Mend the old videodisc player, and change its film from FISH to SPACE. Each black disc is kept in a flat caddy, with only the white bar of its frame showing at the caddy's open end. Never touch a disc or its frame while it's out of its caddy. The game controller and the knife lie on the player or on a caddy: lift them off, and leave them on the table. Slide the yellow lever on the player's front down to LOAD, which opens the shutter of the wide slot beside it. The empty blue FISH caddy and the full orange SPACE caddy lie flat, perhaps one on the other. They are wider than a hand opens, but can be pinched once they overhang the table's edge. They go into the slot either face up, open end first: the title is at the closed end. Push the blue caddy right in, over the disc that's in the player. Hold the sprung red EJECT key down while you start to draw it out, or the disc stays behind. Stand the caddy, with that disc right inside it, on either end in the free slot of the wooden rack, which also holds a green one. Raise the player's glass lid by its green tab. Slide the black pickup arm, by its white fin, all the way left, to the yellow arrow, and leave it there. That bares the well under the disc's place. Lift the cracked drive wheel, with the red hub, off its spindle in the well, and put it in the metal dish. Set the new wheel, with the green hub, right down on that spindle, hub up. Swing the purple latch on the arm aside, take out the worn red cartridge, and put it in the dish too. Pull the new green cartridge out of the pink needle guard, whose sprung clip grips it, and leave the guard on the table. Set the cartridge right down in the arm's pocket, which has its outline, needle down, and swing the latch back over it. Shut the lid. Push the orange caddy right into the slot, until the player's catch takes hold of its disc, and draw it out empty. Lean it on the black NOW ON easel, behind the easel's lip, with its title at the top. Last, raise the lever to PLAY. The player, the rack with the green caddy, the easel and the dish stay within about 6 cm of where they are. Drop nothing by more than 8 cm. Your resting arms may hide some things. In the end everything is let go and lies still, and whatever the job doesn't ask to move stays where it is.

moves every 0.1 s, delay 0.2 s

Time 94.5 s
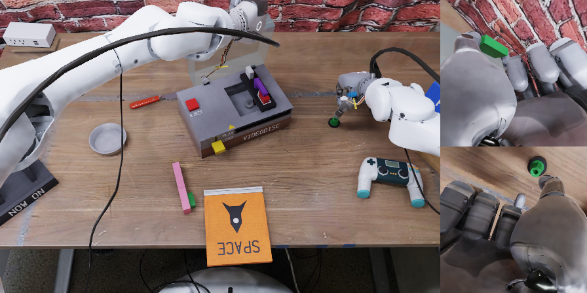C558 R582704408508600497469500405030e610613294 L507650433460530587591500542038e430599321

hold
hold
hold
L500499500500500500527
L500499500500500500527
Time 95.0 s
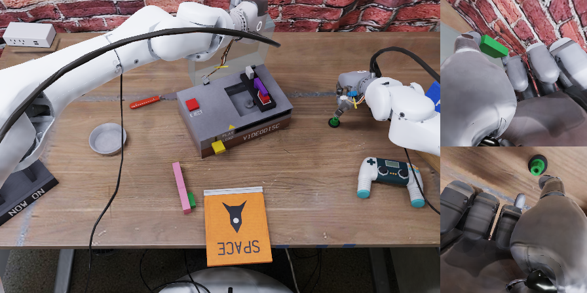C558 R582703408508600497469500405030e610612294 L507650433460530586591500542038e430599321

L500500500500500500514
hold
L505498489
L511494478
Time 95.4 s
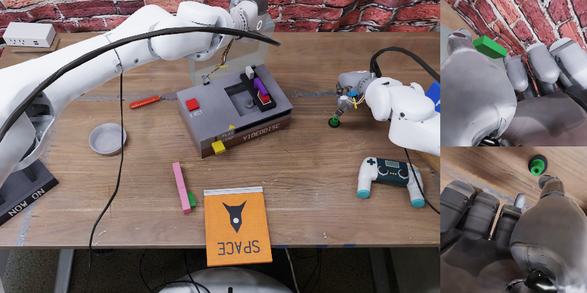C558 R582703408508600497469500405030e610612294 L507649434460530587591500542060e430598321

L524495467498502498500
L532498461497502497500
L535516466496501496500
L536533474495501495500
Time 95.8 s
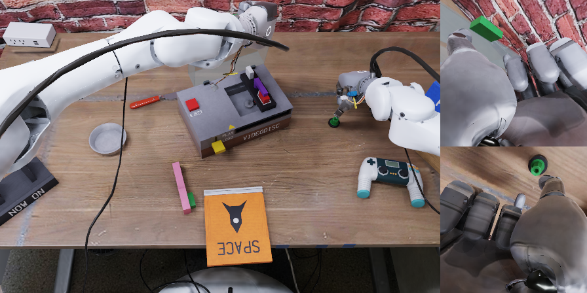C558 R582703408508600497469500405030e610612294 L514647422461533586591499542060e429600321

L527551484494500496500
L517559494494498496500
L506563504495496497500
L501563509495496497500
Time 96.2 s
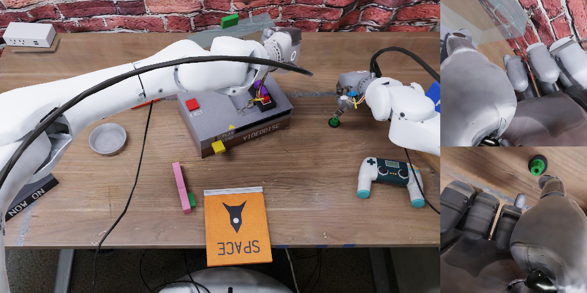C558 R582703408508600497469500405030e610612294 L526662415463541584591495542060e435608320

L496552512496497498500
L493542514497498499500
L494523509
L495510503
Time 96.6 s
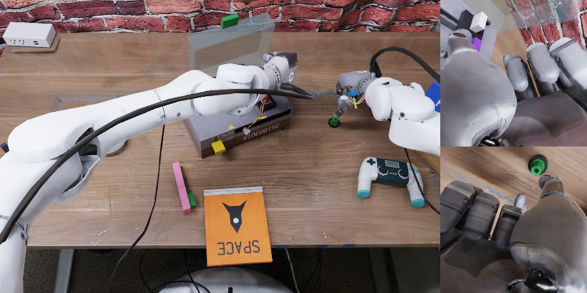C558 R582703408508600497469500405030e610612294 L527682420462546580589494545060e442616319

L498502501
hold
hold
hold
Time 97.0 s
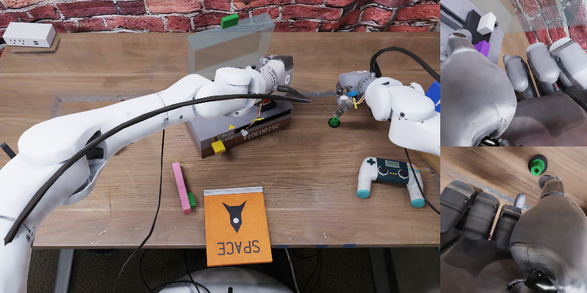C558 R582703408508600497469500405030e610612294 L526684420462547580589495546060e444617319

hold
L496505507500499501477
L492510515500499501477
L489512518500499500491
L486512519
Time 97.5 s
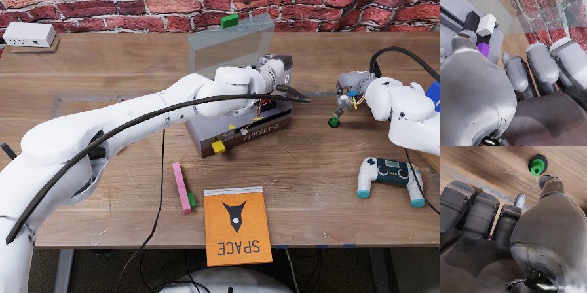C558 R582703408508600497469500405030e610612294 L526686423462547580589495546037e446617319

L489510515
L491508511
L495504506
L498502502
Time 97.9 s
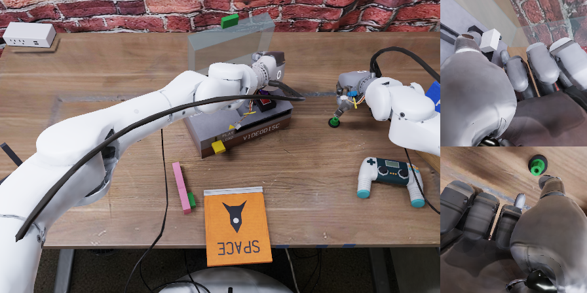C558 R582703408508600497469500405030e610612294 L522689429461547580588494546037e450617318

hold
hold
hold
hold
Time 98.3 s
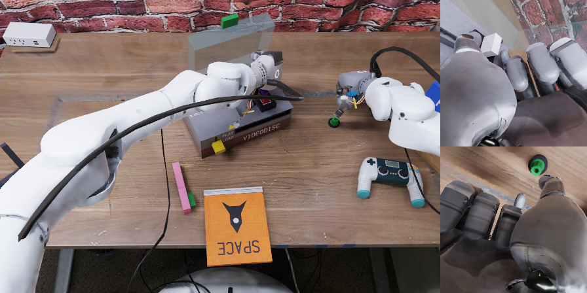C558 R582703408508600497469500405030e610612294 L522690430461547579588495547037e451617318

L499501500500500501463
L499501500500500501463
L500500500500500500492
L500500500500500500493
L500500500500500500493
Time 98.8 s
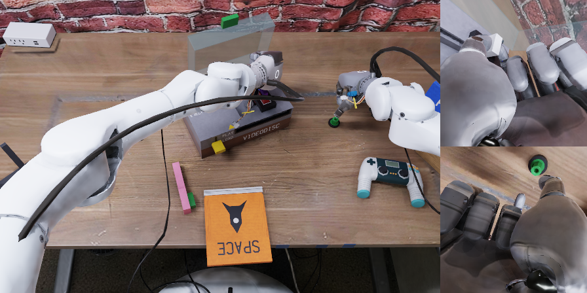C558 R582703408508600497469500405030e610612294 L522690430461546579588495547010e449618318

L500500500500500500493
L490500495
L480500491
L475500488
L473500487
L472500487
L473500487
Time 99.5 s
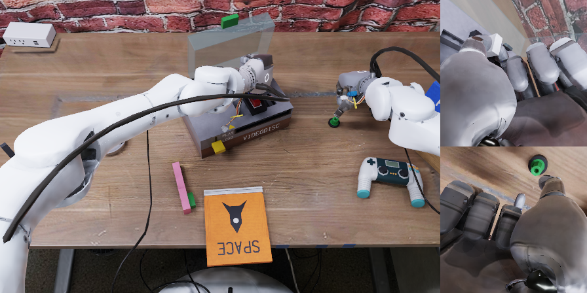C558 R582703408508600497469500405030e610612294 L513690426461546580588495546010e438618318

L473500487
L472500487
L476500489
L481500491
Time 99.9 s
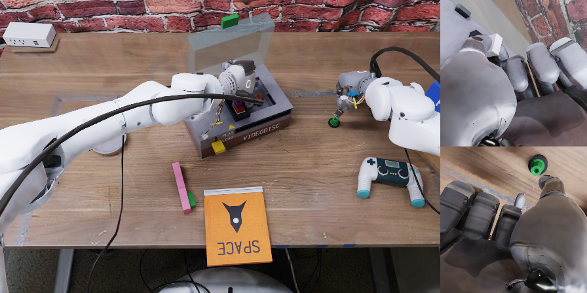C558 R582703408508600497469500405030e610612294 L502690421461546580588495546010e426618315

L486500494
L489500495
L494500497
L497500499
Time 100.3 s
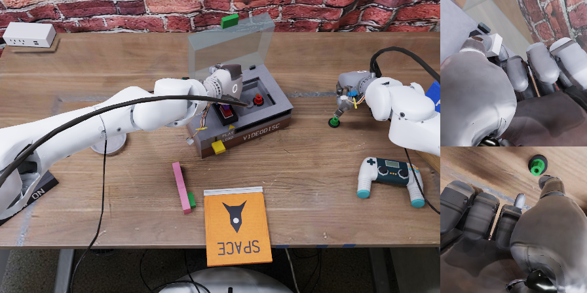C558 R582703408508600497469500405030e610612294 L496690418461546580588495546010e420617313

L498500500
L498500500
L498500500
L498500500
L498500500
L498500500
L498500500
L498500500
L498500500
L498500500
L498500500
L498501500500499500529
L499501500500499500529
L499501500500500500520
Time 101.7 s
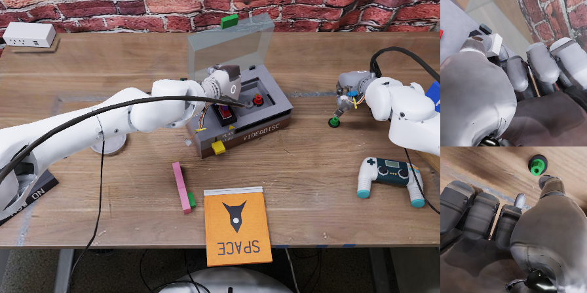C558 R582703408508600497469500405030e610612294 L496690418461546580588495546014e419617312

hold
L504491492
L508483483
L520469480499495492500
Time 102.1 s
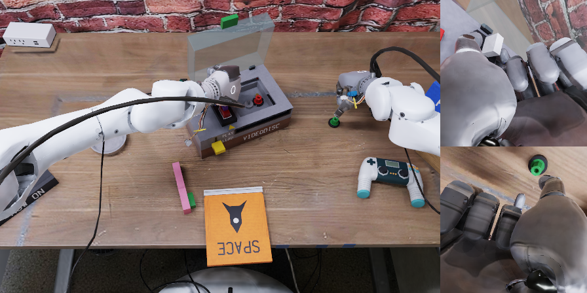C558 R582703408508600497469500405030e610612294 L495690417460546579588495547033e418617312

L527459481497490486500
L530467488496485480500
L530479494495483477500
L527495496492482477500
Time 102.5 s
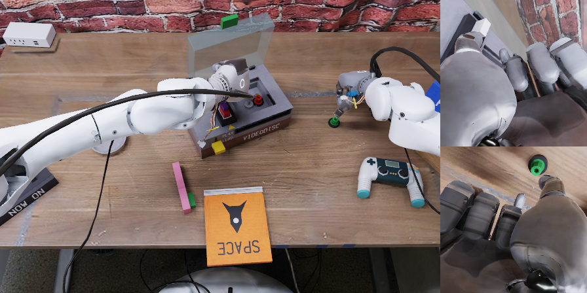C558 R582703408508600497469500405030e610612294 L503677411458556571579484559033e417618311

L525500498492482477500
L521505501492481477500
L519509500491481477500
L518510500490481477500
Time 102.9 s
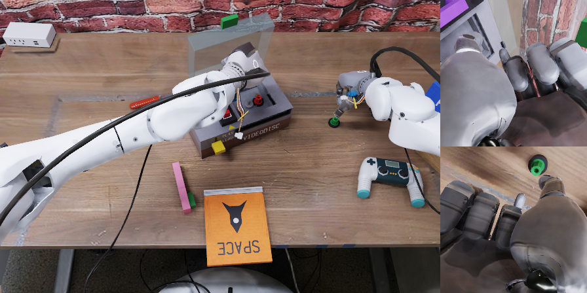C558 R582703408508600497469500405030e610612294 L513676409463576553553470579033e424627310

L517510501490480478500
L515511502490480478500
L515512501490480478500
L511512504490480478500
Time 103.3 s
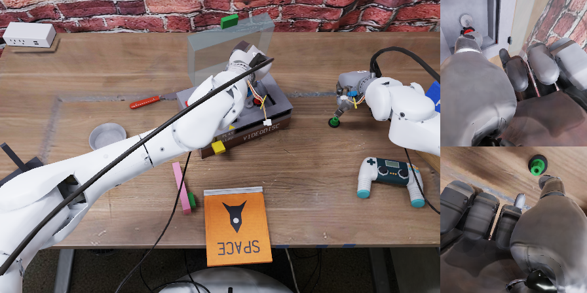C558 R582703408508600497469500405030e610612294 L520680409478592533520471594033e435635308

L510511505489480479500
L505512511489479480500
L504513516489479480500
L501516517491482484500
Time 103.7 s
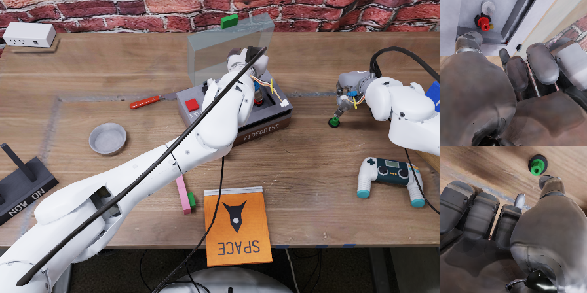C558 R582703408508600497469500405030e610612294 L525685411500599515486485598033e447640305

L498517516493486488500
L497511509496492493500
L496505504498497498500
L499501501
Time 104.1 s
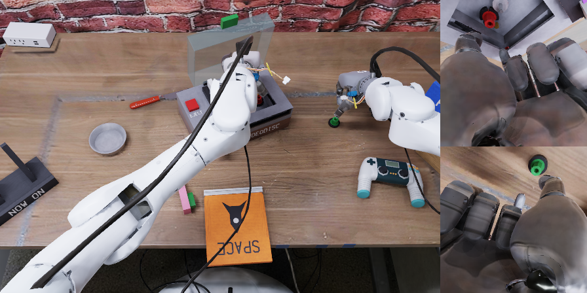C558 R582703408508600497469500405030e610612294 L525690416516599506467499594033e458640304

hold
L502499500
hold
hold
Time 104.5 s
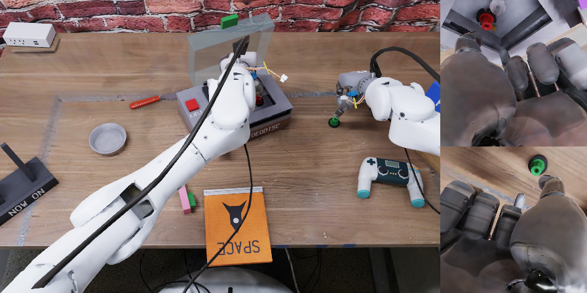C558 R582703408508600497469500405030e610613294 L525691417516599506466500594033e459640304

hold
R501510499500499500521 L502510501
R501521498500499499521 L504520502500499499500
R502528497499500499511 L504528501
R501530496 L503530501499498500500
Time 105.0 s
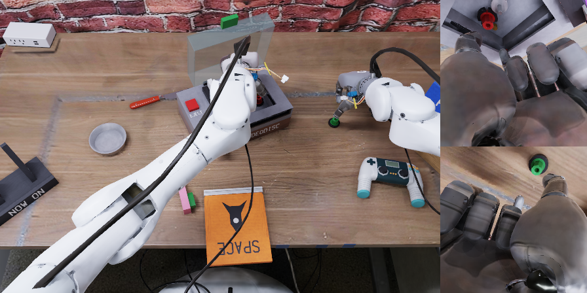C558 R582706409508600498470501405048e609614294 L526693417516598507466499594033e461640304

R503523498 L501524501
R503518497 L500518500
R501509498 L498508501
R500505499 L499503500
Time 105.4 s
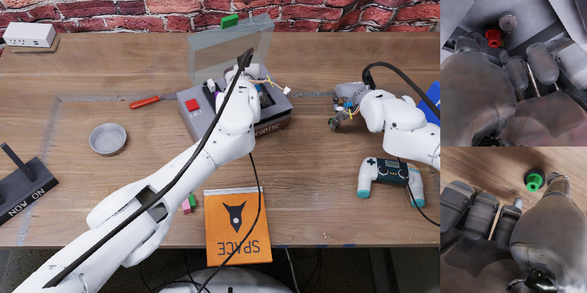C558 R582714408508600497470500405049e607617295 L528703418516598506465500594033e465639303

R499502499
R499502499
R499502499
R500502499
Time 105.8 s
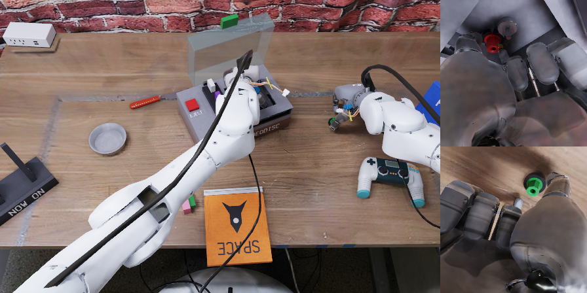C558 R582715408508600497470500405049e607618295 L527703418516598506464500593033e466639303

hold
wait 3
R499502500500500500460 L500500500500500500466
R499504499500500500460 L499500501500500500466
R499504499500500500474 L499501500500500500491
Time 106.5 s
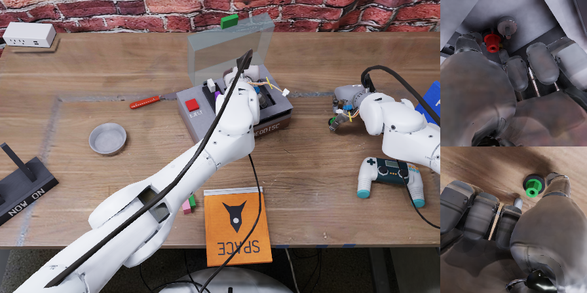C558 R582716408508600497470500405027e606618295 L527703418516598506465500593012e466639303

R500503499500500500489 L499501500500500500491
R500503498499500500489 L499500500500500500491
R500503498499500500489
R501503497 L499493500
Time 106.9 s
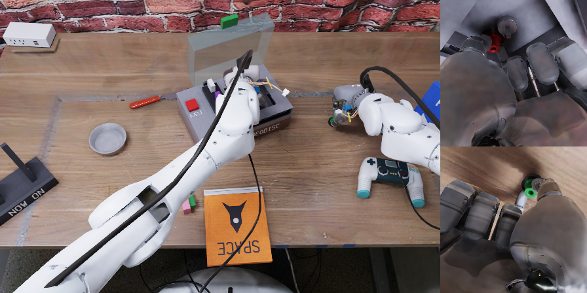C558 R582716408508600498470501405013e606618295 L527703418516598506465500594012e465639303

R501503497 L500486500
R500489497 L500473501
R499475498 L500463501
R488460506501496500490 L496454489503504498491
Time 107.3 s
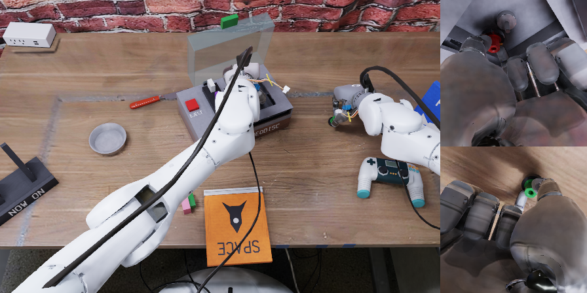C558 R582716407508600496470499405013e607617295 L527699417516599505464501593012e462640303

R475452513502493501490 L492452476504507496491
R460454516501490501490 L476463463504510495491
R452459518501488501490 L469467457505513494491
R444465518502487501490 L452476464504512496491
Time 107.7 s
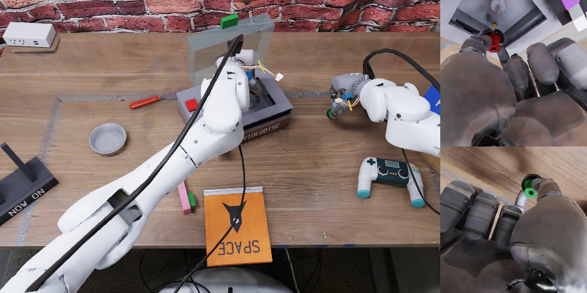C558 R575702409508600496477498403013e608612297 L521682410520598507472499596012e446644301

R446470516502487500490 L446481471503511497491e428502470
R445476514501487500490 L437490484502508500491e436493473
R444480513501487500490 L434498493502506502491
R444488510501487499490e472504517 L434507499500505502491
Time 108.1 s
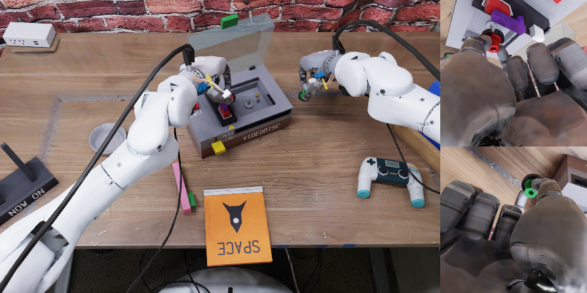C558 R551691414508600498496498400013e601609303 L500677398525597506487497599012e419647290

R444493509502487499490e469506516 L432512502499503502491
R460506506501492501490 L430515505499502503491
R479516505501496501490 L431517505499501503491
R497514504 L432519505499500503491
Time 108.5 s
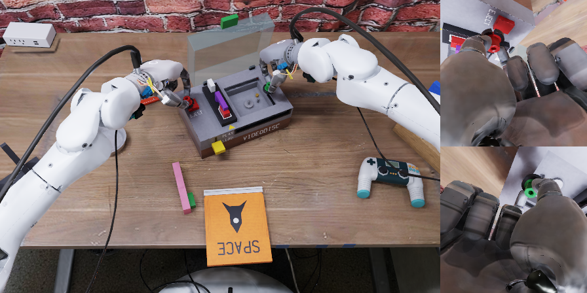C558 R529690417508600501514500401013e592610309 L474681398523597504494498600012e403642282

R500506502 L432521504
R501497503 L433523502499500502491
R500496503 L432525500
R500496503 L434528499498499502491
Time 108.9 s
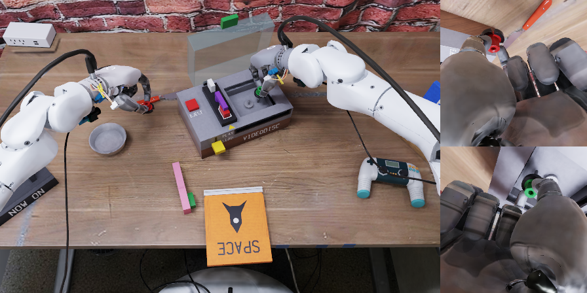C558 R528694417508600500514499401013e588612311 L449689400520598503495498600012e395636278

R500496503 L435531497498498502491
R500497503 L447528497
R500497502 L456526496
R500498501 L476515498
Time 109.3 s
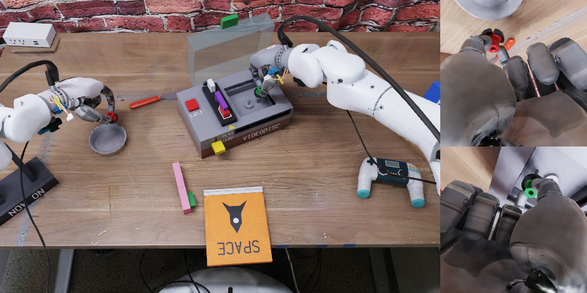C558 R528694417508600501514500401013e588612311 L425700399518598502494499600012e393633278

L491506500
L502500501
L502500501
hold
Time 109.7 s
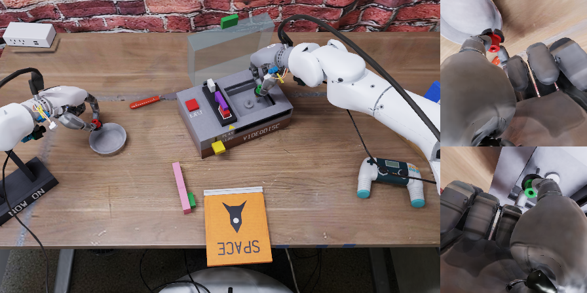C558 R528694418508600501514500401013e588612311 L419703399518598501494500600012e393633279

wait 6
R499507500500499499490 L502510496
R499514500499499499490 L504520493
R499518498 L504527490
R501518497 L504526490
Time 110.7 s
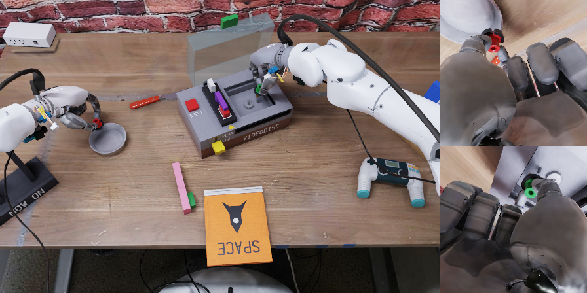C558 R528695418509600502515500401013e587613311 L420706399518598502494499600012e394634279

R501515497 L501519494
R500513497 L501514497
R500512498 L499507499
R500512498 L499503500
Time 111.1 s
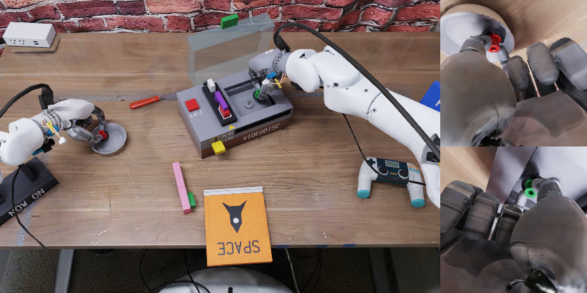C558 R528699418509600501515500401013e585614311 L421714396518598501494500600012e395636278

R500509498 L499502499
R500508498 L499502499
R500507497 L499502499
R501507497 L499502498
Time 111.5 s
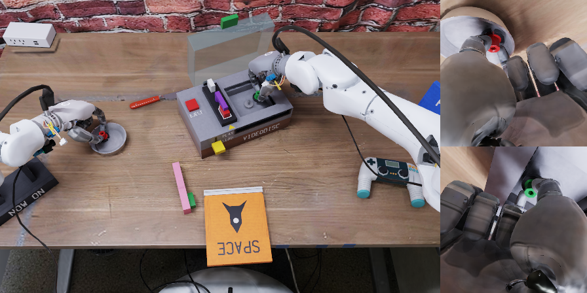C558 R528701418509600501515499401013e584615311 L421714396518598502494499600012e396636279

R501507497 L499502498
R501507497 L500502499
R501507497 L500502499
R501507497 L499502499
R501507497 L499502499
R501507497 L500502499
R501507497 L500502499
R501507497 L500502499
R501507497 L500502499
R501503497500499500490
R501500496502499501490 L500502499
R501496496502500502490 L500502499
R499494496502500503490 L500502499
